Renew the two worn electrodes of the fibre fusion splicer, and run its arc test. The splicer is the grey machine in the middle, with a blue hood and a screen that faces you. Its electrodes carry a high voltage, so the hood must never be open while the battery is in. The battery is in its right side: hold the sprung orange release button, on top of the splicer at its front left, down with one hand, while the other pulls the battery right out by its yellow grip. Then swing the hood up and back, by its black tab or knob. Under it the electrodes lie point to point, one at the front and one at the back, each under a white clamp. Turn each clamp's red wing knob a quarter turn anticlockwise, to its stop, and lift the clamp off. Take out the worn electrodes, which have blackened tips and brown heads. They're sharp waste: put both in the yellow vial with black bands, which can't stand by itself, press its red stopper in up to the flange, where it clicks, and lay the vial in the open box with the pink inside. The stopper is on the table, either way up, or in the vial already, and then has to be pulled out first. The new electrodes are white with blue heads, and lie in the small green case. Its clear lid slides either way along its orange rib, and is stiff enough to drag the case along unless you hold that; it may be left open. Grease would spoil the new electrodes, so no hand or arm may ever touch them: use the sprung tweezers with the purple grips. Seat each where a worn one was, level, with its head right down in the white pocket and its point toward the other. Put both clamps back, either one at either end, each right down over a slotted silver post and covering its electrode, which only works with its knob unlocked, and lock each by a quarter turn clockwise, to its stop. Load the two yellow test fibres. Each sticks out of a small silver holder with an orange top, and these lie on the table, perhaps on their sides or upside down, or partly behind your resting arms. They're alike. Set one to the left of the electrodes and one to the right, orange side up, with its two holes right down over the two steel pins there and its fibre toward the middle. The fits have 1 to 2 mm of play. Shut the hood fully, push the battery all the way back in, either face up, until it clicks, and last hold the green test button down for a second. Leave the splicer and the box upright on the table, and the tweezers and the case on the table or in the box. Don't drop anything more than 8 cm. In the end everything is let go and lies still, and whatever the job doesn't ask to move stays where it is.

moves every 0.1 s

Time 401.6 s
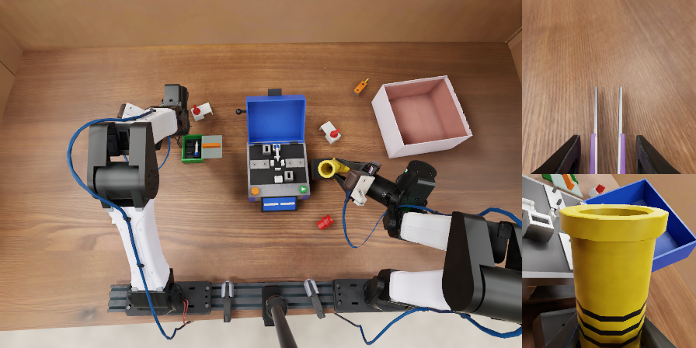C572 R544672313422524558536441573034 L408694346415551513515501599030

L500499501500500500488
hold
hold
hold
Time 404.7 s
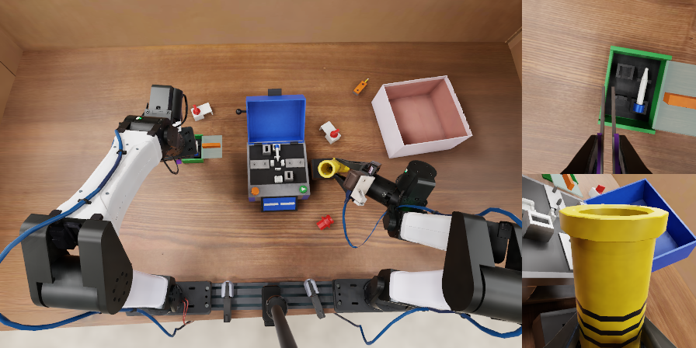C572 R544672313422524558536441573034 L449674324492595529599504515014

L525510501499517496500
L515509502500509497500
L511507500500505497500
L510505498500504498500
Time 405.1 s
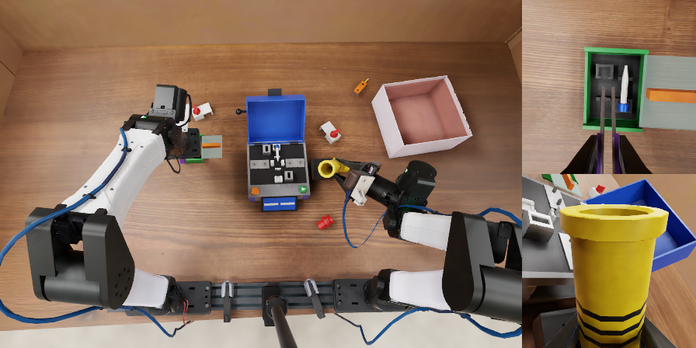C572 R544672313422524558536441573034 L451676325495596529600503507014

L509504498500503498500
L509504497500503498500
L509504497500503498500
L508504497
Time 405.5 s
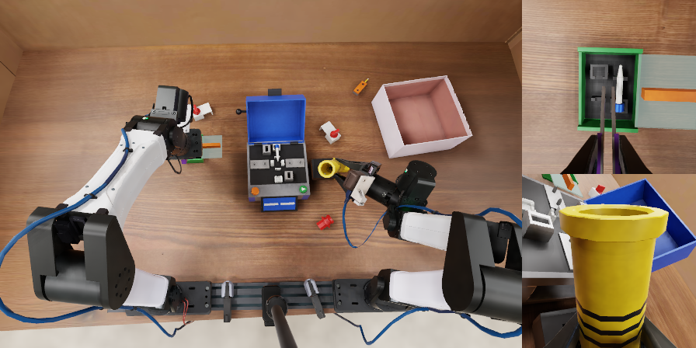C572 R544672313422524558536441573034 L452676325497596529600502505014

L505502498
L502500499
hold
hold
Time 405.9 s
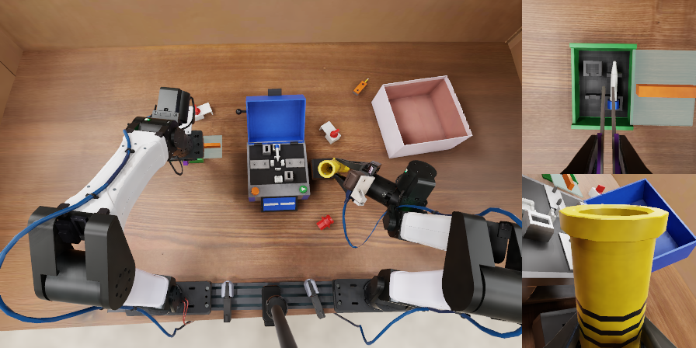C572 R544672313422524558536441573034 L453677324498596529600501504014

hold
hold
L500499500500500500504
hold
hold
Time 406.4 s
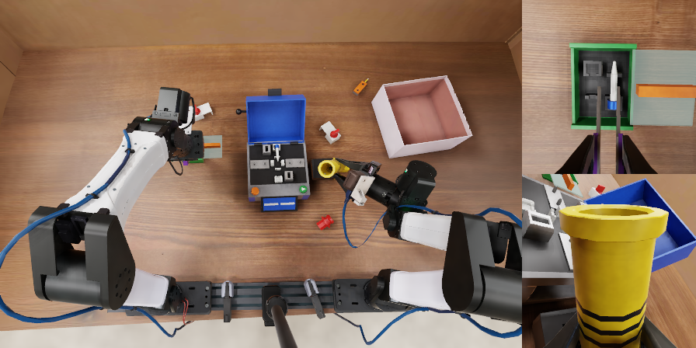C572 R544672313422524558536441573034 L453677324498596529600501504018

hold
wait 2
L502508501
L504516501
L503520499499501500500
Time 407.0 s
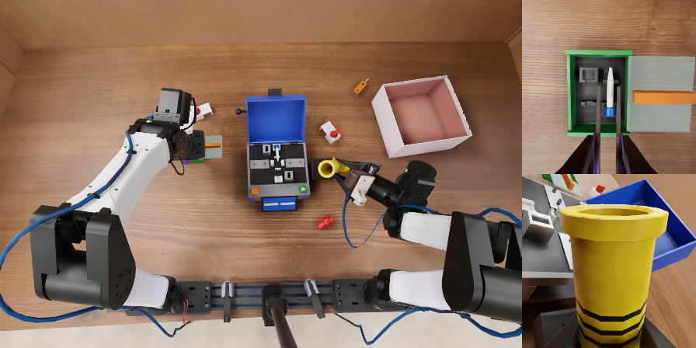C572 R544672313422524558536441573034 L454678326499595531600500503018

L502522496
L500519497
L500515498498501500500
L500512498
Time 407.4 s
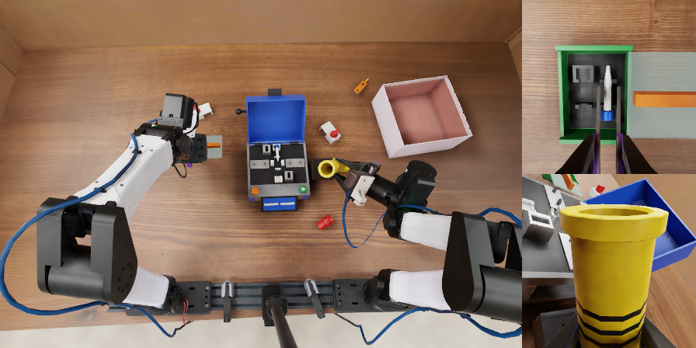C572 R544672313422524558536441573034 L455682325499595531600500502018

L500511497
L499510498
L499509498
L499508498
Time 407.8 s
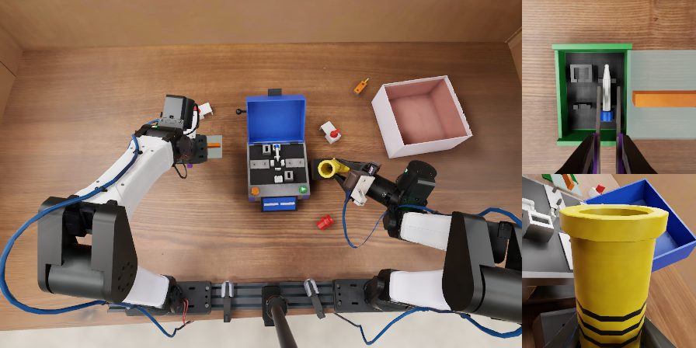C572 R544672313422524558536441573034 L455683325499595530600500502018

L499507498
L499507498
L499506498
L499504499
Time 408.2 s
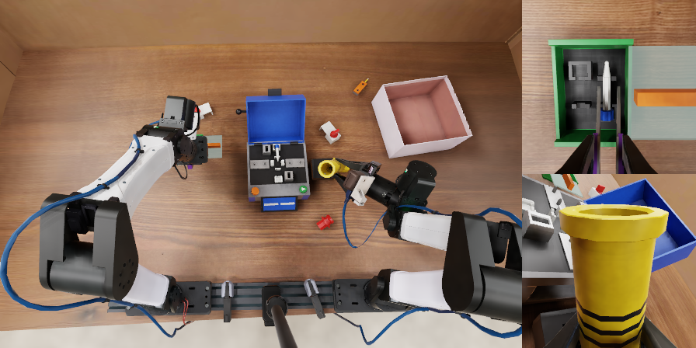C572 R544672313422524558536441573034 L455684325499596529600501502018

hold
hold
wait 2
L499500500500500500494
L499500500500500500494
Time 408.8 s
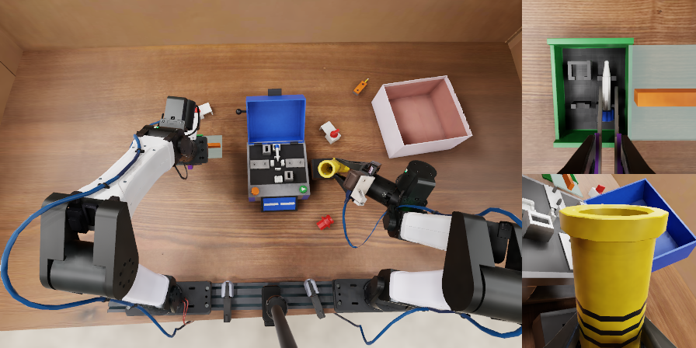C572 R544672313422524558536441573034 L455685324499596529600501502016

hold
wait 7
L501488506503500500500
L502477512506500499500
L502473512506500499500
